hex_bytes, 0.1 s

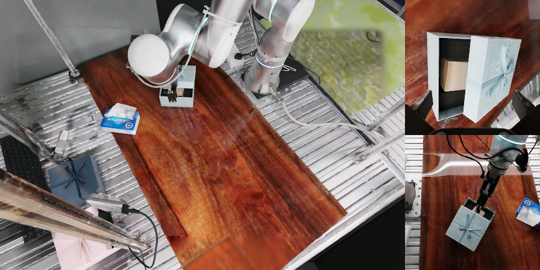R -99 764 630, 4 86 51, -7 -51 86, 96. Camera 893, 2 89 46, 100 -3 0

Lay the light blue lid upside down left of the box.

7F286985577280F85B000
